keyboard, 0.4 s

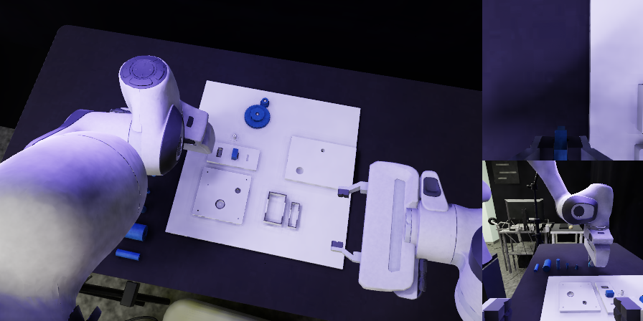R 164 596 110, -93 31 20, 21 0 98, 77. L -157 751 302, -5 100 -2, 98 4 -20, 9. Camera 807, 0 94 33, 100 0 0

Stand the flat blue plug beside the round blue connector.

L> a29 f17 s1 x9
